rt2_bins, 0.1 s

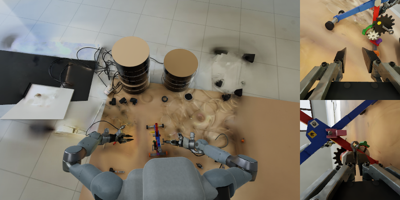R 300 -69 120, 21 90 -38, -1 -39 -92, 7. L 347 192 105, 5 -89 -46, -84 -29 46, 33. Camera 66 52 1517, 40 -2 -92, -5 -100 0

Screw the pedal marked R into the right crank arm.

0 128 128 128 128 128 128 255 132 138 126 135 124 131 169
